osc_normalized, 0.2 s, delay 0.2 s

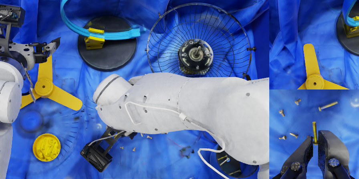R 347 35 67, -7 6 -100, 68 74 -1, 5. L 553 237 207, 79 -12 -61, -16 -99 -1, 120. Camera 186 4 1022, 27 -1 -96, -3 -100 0

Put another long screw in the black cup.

[-0.023, -0.067, 0.195, -0.013, 0.011, -0.148, 1.00, 0.000, 0.000, 0.000, 0.000, 0.000, 0.000, -1.00]
